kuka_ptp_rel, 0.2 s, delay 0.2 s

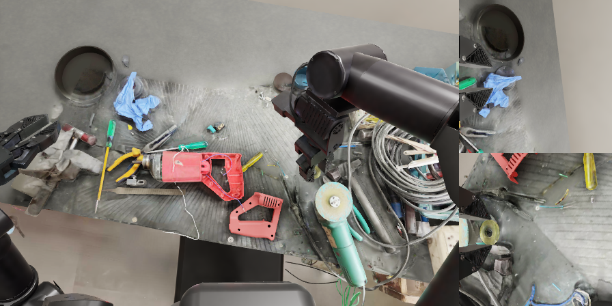R joints 57 -164 -42 -84 -157 80 -27, 335 -187 104, -31 -26 -92, 64 -76 0, 33. L joints 6 34 48 -141 -12 81 -88, 374 439 221, 75 -33 -58, -38 -92 3, 27. Camera 215 24 866, 19 2 -98, 9 -100 0

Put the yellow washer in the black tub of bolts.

R: PTP_REL {A1 0.07, A2 -0.03, A3 -0.03, A4 0.09, A5 0.06, A6 0.00, A7 0.03}
R: GRIP(23.6)
L: GRIP(26.7)
